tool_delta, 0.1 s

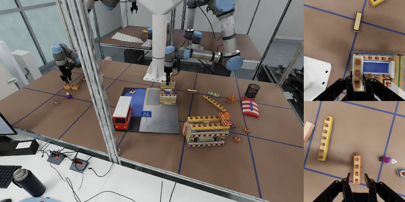R -768 757 1242, 0 100 0, -7 0 -100, 53. L 140 750 1200, 1 100 0, -6 0 -100, 32. Camera 842, 0 62 78, 100 0 0

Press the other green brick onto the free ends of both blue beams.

R500500500500500500501 L500499503500500500468
